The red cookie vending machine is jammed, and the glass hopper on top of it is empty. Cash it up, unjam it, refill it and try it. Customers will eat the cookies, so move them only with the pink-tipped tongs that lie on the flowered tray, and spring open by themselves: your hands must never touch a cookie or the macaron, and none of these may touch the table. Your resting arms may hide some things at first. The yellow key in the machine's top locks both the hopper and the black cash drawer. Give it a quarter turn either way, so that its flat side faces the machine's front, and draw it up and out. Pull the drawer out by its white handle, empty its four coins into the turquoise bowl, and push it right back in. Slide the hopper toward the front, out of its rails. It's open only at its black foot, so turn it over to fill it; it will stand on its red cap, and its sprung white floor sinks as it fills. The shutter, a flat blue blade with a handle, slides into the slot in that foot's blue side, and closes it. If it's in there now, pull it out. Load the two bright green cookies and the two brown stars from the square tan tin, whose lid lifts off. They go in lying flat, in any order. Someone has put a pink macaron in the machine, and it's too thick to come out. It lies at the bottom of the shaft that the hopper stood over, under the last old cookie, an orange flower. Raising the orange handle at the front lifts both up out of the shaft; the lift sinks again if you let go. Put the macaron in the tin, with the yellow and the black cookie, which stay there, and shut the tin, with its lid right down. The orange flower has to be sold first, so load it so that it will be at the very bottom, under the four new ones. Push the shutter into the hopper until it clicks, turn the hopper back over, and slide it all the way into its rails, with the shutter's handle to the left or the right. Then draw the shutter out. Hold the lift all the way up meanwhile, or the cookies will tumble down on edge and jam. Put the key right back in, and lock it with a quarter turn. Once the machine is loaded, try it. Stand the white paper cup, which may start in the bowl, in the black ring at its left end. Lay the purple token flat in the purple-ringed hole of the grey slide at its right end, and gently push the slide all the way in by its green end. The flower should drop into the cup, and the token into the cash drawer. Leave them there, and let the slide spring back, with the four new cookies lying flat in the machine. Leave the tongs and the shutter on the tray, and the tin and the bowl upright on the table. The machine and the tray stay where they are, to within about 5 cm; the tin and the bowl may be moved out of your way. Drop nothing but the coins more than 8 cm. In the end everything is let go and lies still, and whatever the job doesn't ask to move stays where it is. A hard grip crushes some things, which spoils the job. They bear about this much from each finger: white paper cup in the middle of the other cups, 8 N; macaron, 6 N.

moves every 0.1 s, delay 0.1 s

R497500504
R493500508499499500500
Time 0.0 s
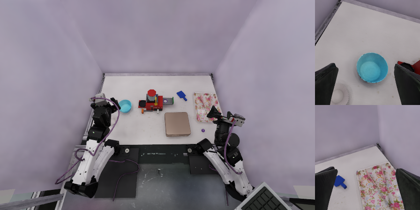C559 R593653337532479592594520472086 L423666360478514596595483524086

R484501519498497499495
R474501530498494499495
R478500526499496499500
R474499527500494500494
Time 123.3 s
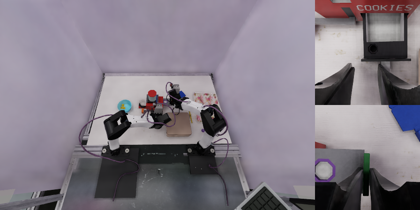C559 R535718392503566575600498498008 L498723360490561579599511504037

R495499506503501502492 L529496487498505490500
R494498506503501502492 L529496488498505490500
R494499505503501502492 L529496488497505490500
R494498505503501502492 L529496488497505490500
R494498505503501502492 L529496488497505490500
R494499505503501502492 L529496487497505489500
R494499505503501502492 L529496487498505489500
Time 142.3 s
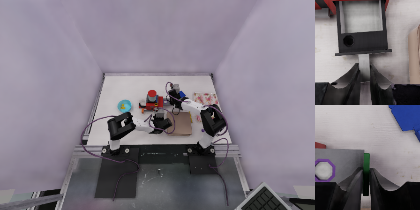C559 R535718392503566575600498497008 L505729357502554584600500498015

R494499505502501503492
R494499505502501503492 L500499501500500500486
R494499505503501502492 L500499501500500500486
R494499505503501503492 L500499501500500500486
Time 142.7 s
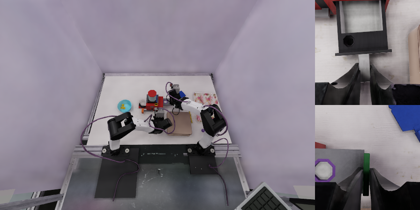C559 R535718392503566575600498497008 L505729357502554584600500498015

R495499505503501503492
R494498505503501503492
R494499505503501503492 L499498500499500500490
R494498506503501503492 L498498500497500500490
R494499505502501503492 L498497500496500500490
R494499505503501503492 L497496500495500500490
R494498505503501503492 L498494500496500500490
R494499505503501503492 L499493500496499500490
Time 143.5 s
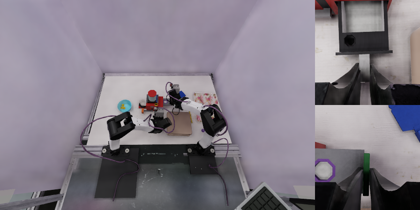C559 R535718392503566575600498497008 L504729358501556583600500498014

R494499505503501503492 L500493500
R494499505502501503492 L501493499
R494499505503501503492 L501493499
R494498505503501503492 L501493499
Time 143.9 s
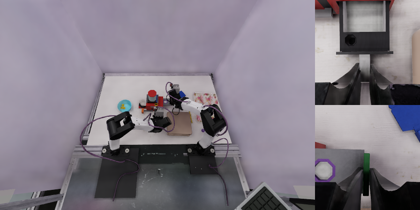C559 R535718392503566575600498497008 L504729358501557582600500498014

R494498505503501503492 L501493499
R494499505503501503492 L501494499
R494499505503501503492 L501495499
R494498505503501503492 L501495499
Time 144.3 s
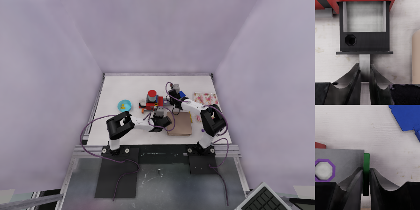C559 R535718392503566575600498497008 L504729358500559581600501499014

R494498505503501503492 L501495499
R494499505503501503492 L501496499
R494499505503501503492 L501496499
R494499505503501503492 L501496500
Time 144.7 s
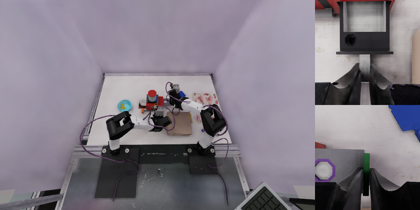C559 R535718392503566575600498497008 L504729358500560580600501499014

R494499505503501503492 L500496501
R494499505502501503492 L500497501
R494499505503500503492 L500497501
R494498505503501503492 L500497501
R494499505503501503492 L500497502
R494498505503501503492 L500497502
R494499505503501503492 L500497502
R494499505503501503492 L500497501
R495499506503501503492 L500498501
R494499505503501503492 L500498502
R494499505502500503492 L501498504
R495499505502501503492 L502497506
R494499505503501503492 L503497509
R494499505503501503492 L504497511
R494498505503501503492 L505497513
R494499505503501503492 L505497515
R495499505503501503492 L505497518
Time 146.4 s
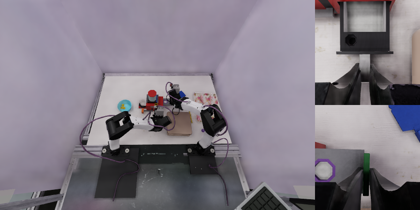C559 R535718392503566575600498497008 L503728358500560580600501499014

R494499505503501503492 L505497520
R494499505503501503492 L505497522
R494499505503501503492 L505498523503500499490
R494498505503501503492 L505499520503500498490
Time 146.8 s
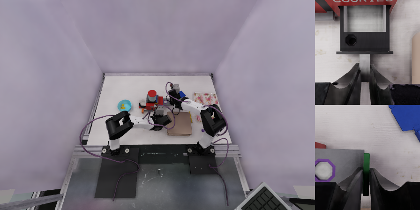C559 R535718392503566575600498497008 L503728360500561579600502498014

R494499505503501503492 L506500517503500498490
R494499505503501503492 L506500515503500498490
R494499505503501503492 L506500515503500498490
R494499505503501503492 L506500515503499498490
R494499505502500503492 L506500515503499498490
R494499505503501503492 L506500515503500498490
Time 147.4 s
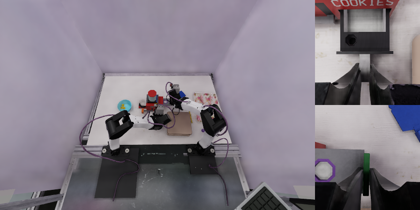C559 R535718392503566575600498497008 L503728360501561579600502498014

R494499505503501503492 L506500513503500498490
R494499505503501503492 L506500511503500498490
R495499505502501503492 L506500510503499498490
R494499505503501503492 L506500509503499498490
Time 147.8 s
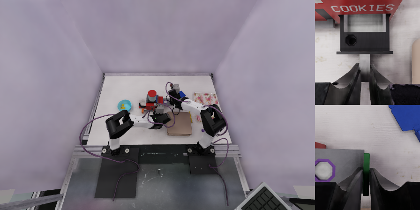C559 R535718392503566575600498497008 L504728363501560580600502498014

R494499505503501503492 L505500503
R494499505503501503492 L504500498
R494499505502501503492 L504500496
R494499505503501503492 L503500496
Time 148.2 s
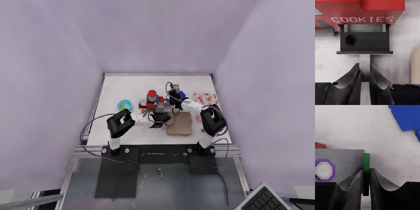C559 R535718392503566575600498497008 L504728365500559581600501499014

R494499505503500503492 L503500497
R494498505503501503492 L502500498
R494499505503501503492 L502500498
R494499505503501503492 L502500498
R494499505503501503492 L502500498
R494499505503501503492 L502500498
R494499505503501503492 L501500498
R494499505503501503492 L501500498
R494499505502501503492 L501500498
R494499505502501503492 L501500498
R494499505503501503492
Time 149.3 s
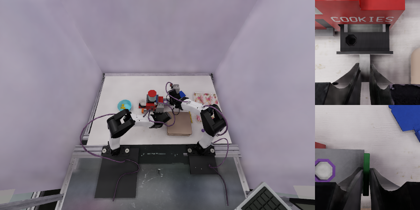C559 R535718392503566575600498497008 L504728365500559581600501500014

R494499505503501503492
R494499505503501503492
R494499505503501503492 L501500503
R494499505502501503492 L502500506499502500490
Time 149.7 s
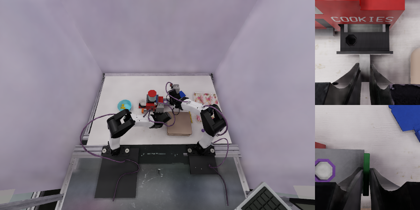C559 R535718392503566575600498497008 L504728365500558581600501500014

R494499505503501503492 L502501511
R494499505503500503492 L502501516
R494498505503501503492 L502501520
R494499505503501503492 L503501522
R494499505503501503492 L503501521
R494499505502501503492 L503501521
